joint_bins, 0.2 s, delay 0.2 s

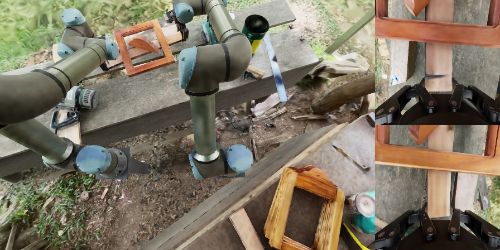R joints 99 -49 66 -107 -90 75, 723 -59 106, 0 0 -100, 91 41 0, 63. L joints 82 -77 111 -124 -90 -121, 533 367 98, -1 0 -100, -91 -41 1, 74. Camera -75 -76 984, 28 -1 -96, -1 -100 1

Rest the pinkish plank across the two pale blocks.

129 132 120 131 128 129 66 130 133 121 130 128 132 100
